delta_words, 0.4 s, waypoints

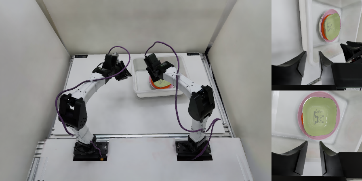R 136 795 585, 8 78 62, 88 -35 33, 28. L -57 774 583, 46 66 59, 79 -61 7, 28. Camera 967, -1 85 52, 100 1 0

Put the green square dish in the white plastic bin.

R right 32 up 55 near 52 tipaway 1 ccw 1 tipright 1 open 1 L close 1
